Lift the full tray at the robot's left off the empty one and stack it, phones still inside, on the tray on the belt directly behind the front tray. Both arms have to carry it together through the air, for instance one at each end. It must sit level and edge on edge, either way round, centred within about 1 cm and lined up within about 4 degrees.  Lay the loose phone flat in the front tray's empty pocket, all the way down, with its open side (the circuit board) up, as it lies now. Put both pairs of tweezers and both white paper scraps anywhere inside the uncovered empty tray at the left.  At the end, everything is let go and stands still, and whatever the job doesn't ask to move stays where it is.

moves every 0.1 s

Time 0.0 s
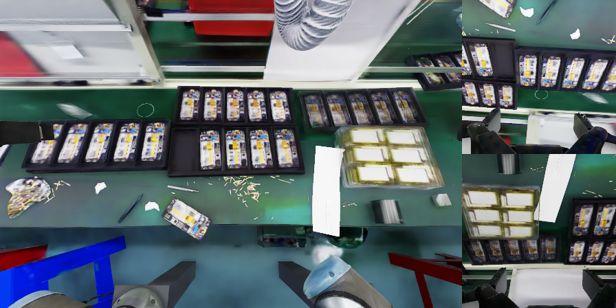C569 R599570285501587549400501500087 L417571286500588547400502497087

R492503502 L496503501
R485507504 L492506503499500500500
R466515509501500500495 L483513506497500500500
R453521512501500500495 L477517509496500500500
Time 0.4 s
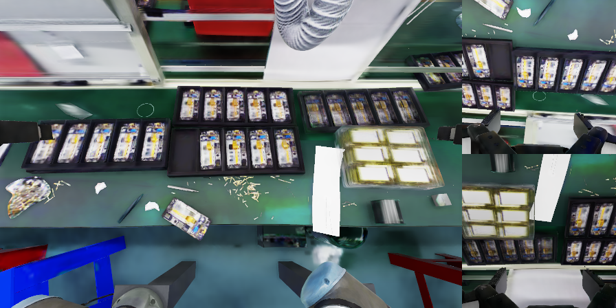C569 R591573287501587549400501500085 L413573287500589545400502497087

R439526515501499500491 L467524512495500500492
R436528516501499500495 L462528514495500500492
R434530517501500500491 L458532515494500500487
R434530517501500501495 L457531515494500500495
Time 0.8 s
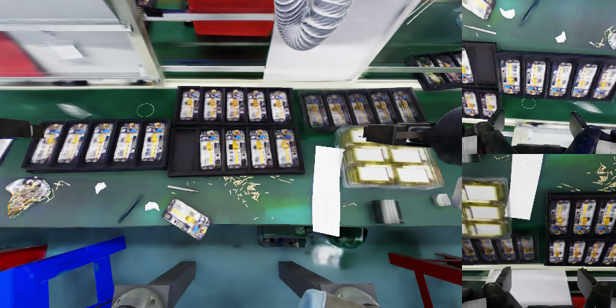C569 R568583293501586551400501500075 L400583292500592539400501497076

R434530517501500501491 L457532515494500500491
R434529516 L457530515494500500500
R433530516501500500492 L458531515494500500491
R434530517 L457530516494500500495
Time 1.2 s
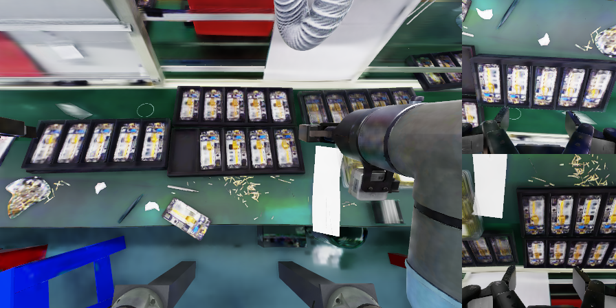C569 R544594300500586552400500499067 L384595298500595531400501497068

R434530517501499500492 L457531516494500500491
R434529517501499500495 L457530516494500500495
R433528517502499500491 L457531515494500500491
R433529517501500500495 L457531515494500500495
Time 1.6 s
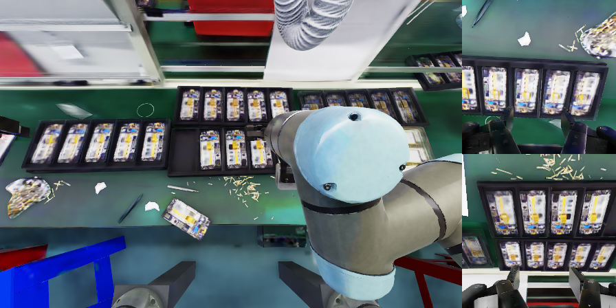C569 R519604306499585553400500498059 L368606303500597524400501497058

R433529517501500500492 L457531515494500500491
R434529517 L457530516494500500495
R434529517501499500492 L456530516494500500491
R434529517501499500495 L457531516494500500495
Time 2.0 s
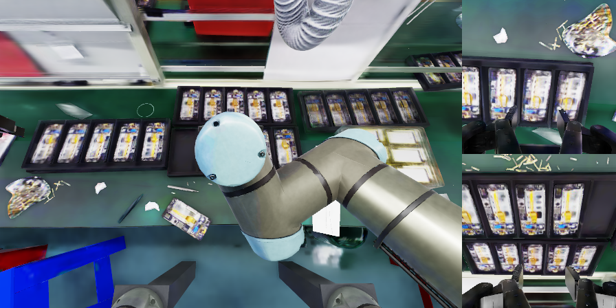C569 R495615312499584554400500498050 L353617309500599516400501497049

R433529517502499500491 L457532515494500500491
R433529517502500500495 L457532515494500500495
R433530517501500500491 L457532514493500500491
R434530517501500500495 L457532514493500500500
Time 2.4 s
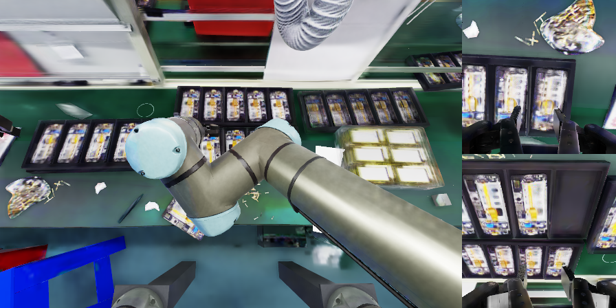C569 R471626318499583556400500498041 L337629315500600508400500497040

R434530517501500500492 L458533514494500500491
R435531516501500500495 L459533514495500500500
R439532515501499500493 L467531512495500500494
R444534514 L473529510496501500500
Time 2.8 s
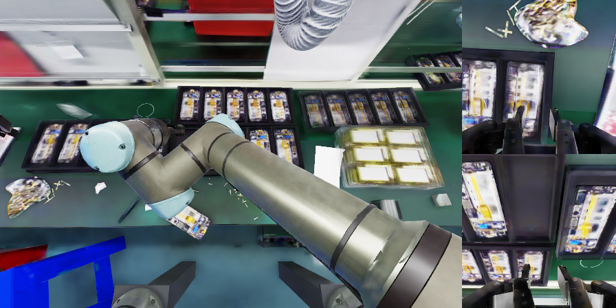C569 R448637324498582557400500497033 L323640319500600502400500497033

R463529509 L484522505
R479524505 L491517502
R494513501 L498508500
R497506501 L499505500
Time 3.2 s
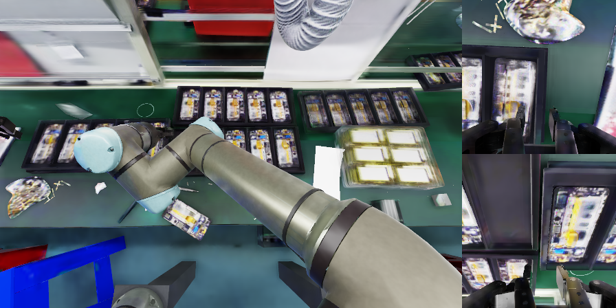C569 R440644326498582557400500497032 L320646321500600501400500497032

hold
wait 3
R499507500 L499507501
R498513501501501500500 L498513502
R497527502 L497527503
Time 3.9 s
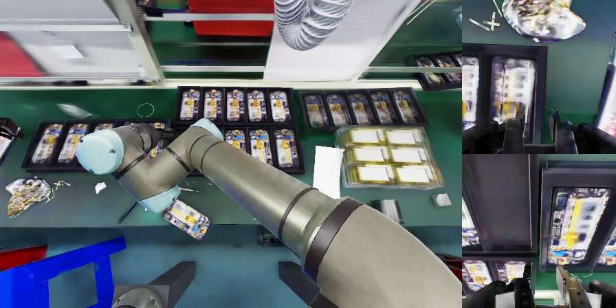C569 R440647327499582557400500497032 L320649321500600501400500497032

R497536503 L496536503
R498536502 L498536502
R499529501 L499529501
R500519500 L500519500
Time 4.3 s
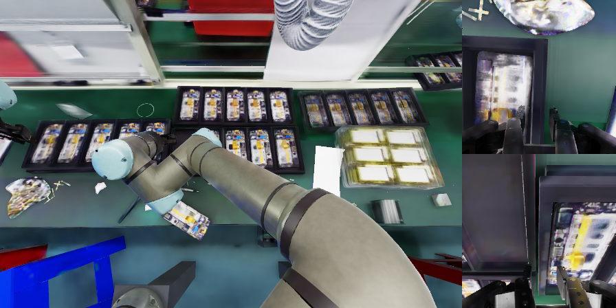C569 R439658327499582558400500498032 L319660322500600501400500497032

R500514499 L500514500
R501507499 L501507499
R501504499 L501504499
R500501500500500501468 L500501499499500500468
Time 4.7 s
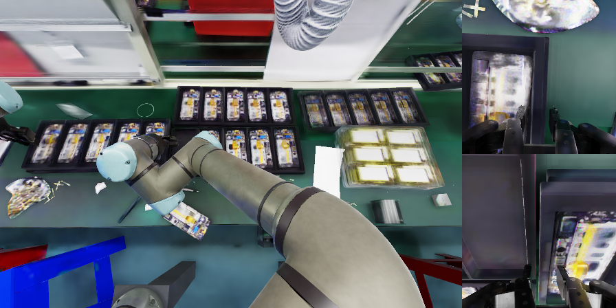C569 R439661327499582558400500498032 L319663322500600500400500497032

R500501500500500501468 L500500500499500500468
R500501500500500500468 L500500500499500500468
R501500500500500500482 L501500500500500500484
R501494500500500499487 L500494500500500500487
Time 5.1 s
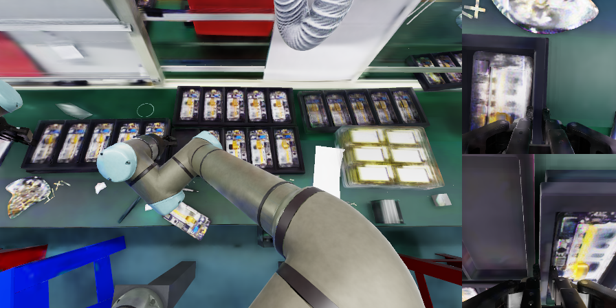C569 R439661327498582558400500497012 L319663322500600500400500497012

R501487500500500500487 L500487500500500500487
R501481501500500500487 L500481500500500500487
R500478501 L499478501
R499485501 L499485501
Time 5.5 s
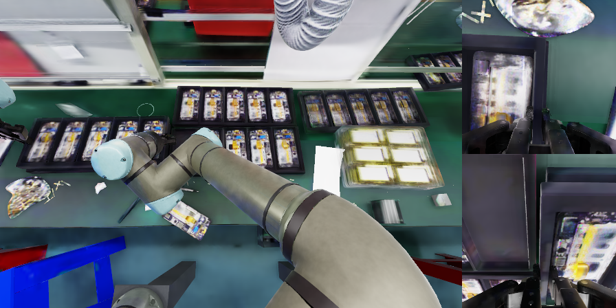C569 R439656327499582557400500497012 L319658322500600499400500498012

R499491501 L499491501
R499497501 L499496501
R500497501 L499496500
R500497501 L499497500
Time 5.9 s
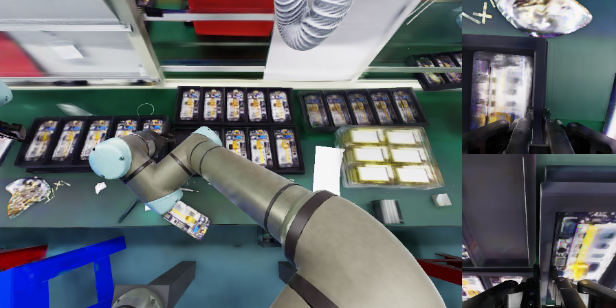C569 R439655327499582557400500497012 L319657322500600500400500498013

R500498501
hold
hold
R506499503 L506500502
R513499505 L512500505
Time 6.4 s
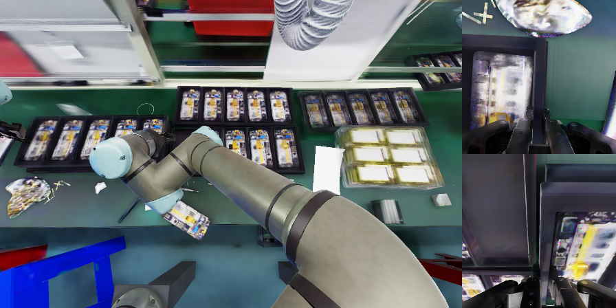C569 R440655328498582558400500497012 L320656322500600500400500497012

R529500510 L528500511
R539500513 L539501515
R553500518 L553500520
R559500520500501500490 L558500522
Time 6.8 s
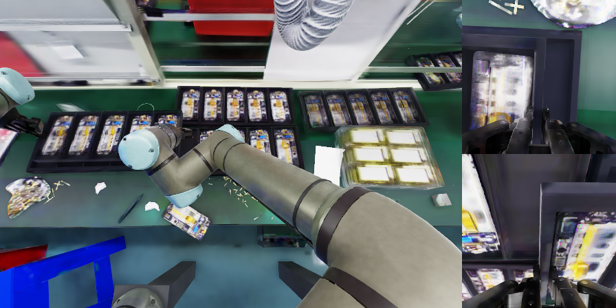C569 R455655333498582558400500498012 L335656328500600500400500498013

R563501521 L562500524500501500490
R563501521 L562500524
R563501521 L563500524
R564500521500501499490 L563500524
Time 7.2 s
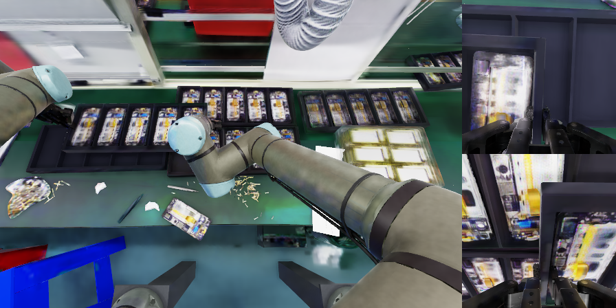C569 R478655341499582558400499498012 L358656337500600500400500499013

R563501521 L563500524
R563501521 L562500524500501500490
R563501521500501500490 L563500524
R563500521 L563501524
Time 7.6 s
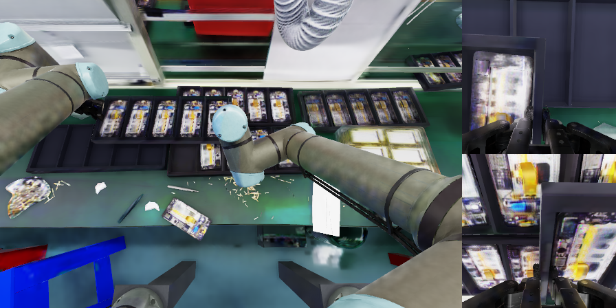C569 R501655348500581558400500500012 L381656346500600500400500499013

R563500521 L562501524
R563501521 L562502524500501500490
R563501521499501500490 L563502524
R563501521 L563502523
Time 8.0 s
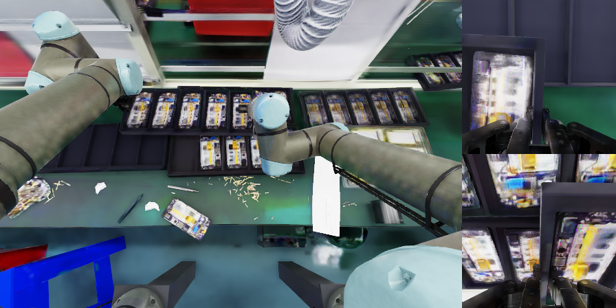C569 R524654356500582558400500500012 L404656355500600500400500500013

R563500521 L563502523
R562501521 L562503523
R562501521 L562503524500501500490
R562501521500501500490 L562503523
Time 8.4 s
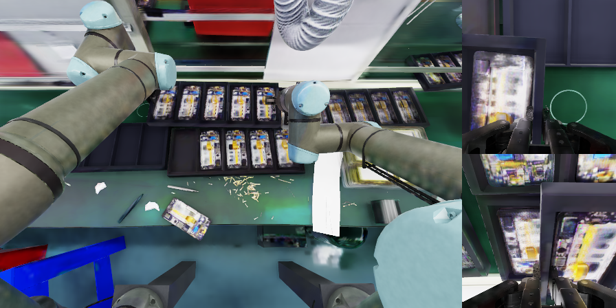C569 R547654364500582557400500501012 L427656363500600501400500501012

R556506519 L556507520
R549510517 L549511518
R529517510 L529518510
R514519505 L514521505
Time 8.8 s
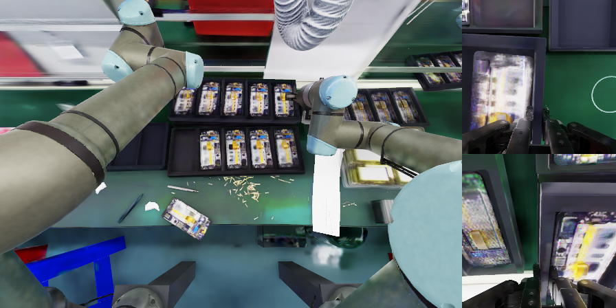C569 R562658369501582558400500502012 L442659369500600501400500501012

R502517501 L502518499
R501513500 L501514499
R500507499 L500508498
R500505499 L500506499
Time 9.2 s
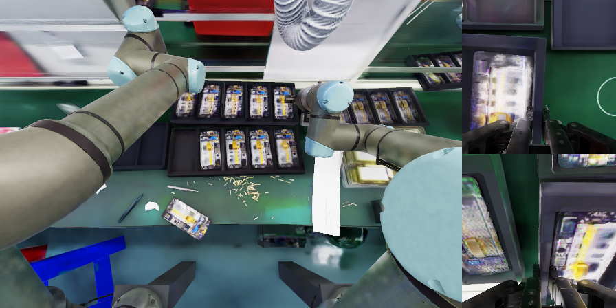C569 R563661369501582558400500502012 L442663370500600501400500501012

R500503499 L500503499
R500502500 L500503499
R500502500 L500503499
L500503499
L500502499
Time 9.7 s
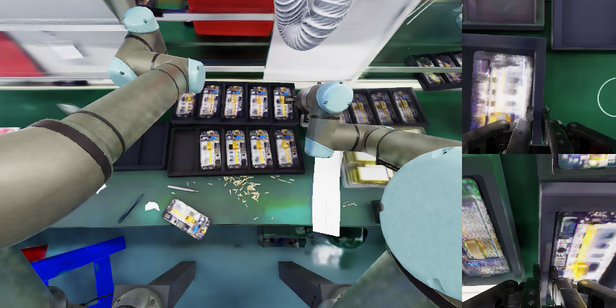C569 R562662369501582557400500502012 L442663369500600501400500501012

hold
hold
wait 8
R500500500500500500514 L500501499499501500514
R500500500500500500508 L500501499499501500508
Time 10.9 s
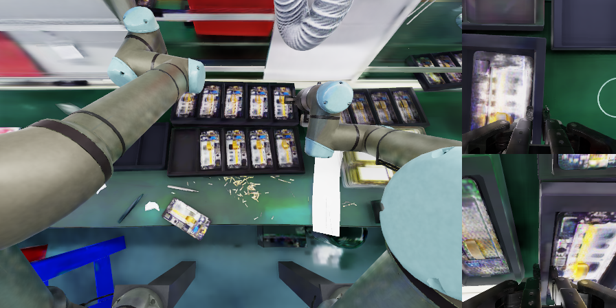C569 R563662369501582557400500502015 L442663369500600500400500502016

R500500500500500500508 L500501499499500500508
hold
R499492496 L501494500
R499484491 L501488500
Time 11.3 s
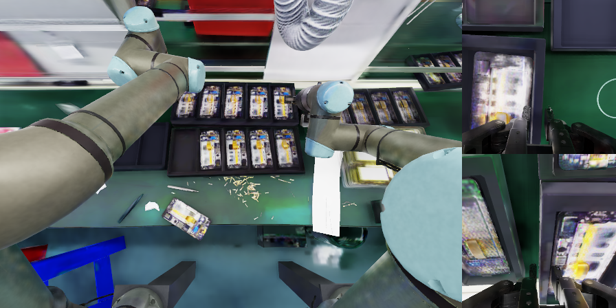C569 R563660369501582557400500502020 L442663369500600499400500501020

R485475477499495500500 L498477489500502500500
R472472467499490500500 L495469479501504500500
R451479458497482500500 L489475459501508500500
R441489457497478500500 L485485447500509500500
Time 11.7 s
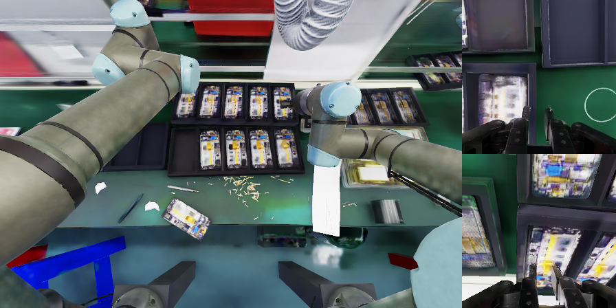C569 R551652357493583555401500487020 L440655359500600500400500507020

R434498456496475499500 L482494438500511500506
R434499457496476499500 L482496439500510500506
R435499456494476498500 L482498439501511499509
R435499454493476497500 L483498439500510500500
